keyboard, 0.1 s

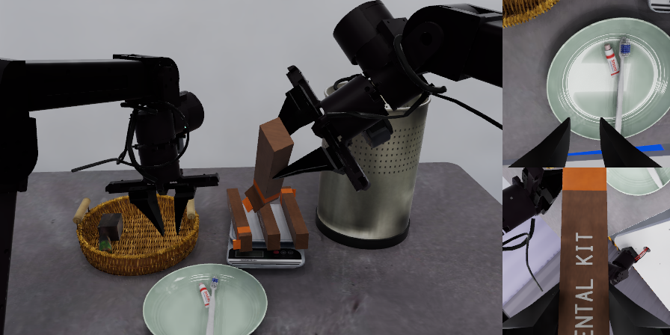R 29 230 512, -78 62 6, 44 62 -64, 35. L -130 396 620, 8 99 -9, 100 -8 1, 23. Camera 545, 0 42 91, 100 0 0

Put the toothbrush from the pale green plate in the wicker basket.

R> d3 r3 w5 e1 x5 L> d2 f1 s2 i1 z3
